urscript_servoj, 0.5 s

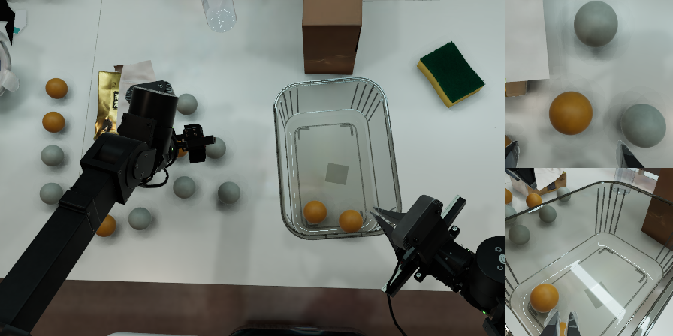R joints 22 59 20 14 -25 -13, 268 -114 135, 60 71 -37, 77 -64 2, 6. L joints -15 98 72 -40 -9 -22, 391 220 81, 39 4 -92, 14 -99 1, 58. Camera 150 9 845, 25 9 -96, 3 -100 -8
servoj([0.3804, 1.0380, 0.3446, 0.2499, -0.4321, -0.2309]) # right
rq_move(238) # right
servoj([-0.2682, 1.7067, 1.2538, -0.6971, -0.1588, -0.3758]) # left
rq_move(82) # left

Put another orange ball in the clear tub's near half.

servoj([0.3768, 1.0483, 0.3295, 0.2025, -0.4232, -0.2321]) # right
servoj([-0.2691, 1.7151, 1.2547, -0.6854, -0.1837, -0.3813]) # left
rq_move(80) # left
